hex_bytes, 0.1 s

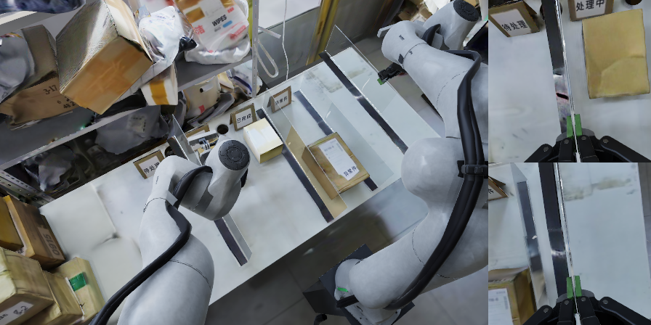R 465 842 684, -14 97 19, 87 3 49, 3. L -108 908 349, -26 95 20, 86 13 50, 4. Camera 1106, 0 91 41, 100 0 0

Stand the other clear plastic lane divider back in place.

8048027EF800800800FFF7C08168CD800800800FFA
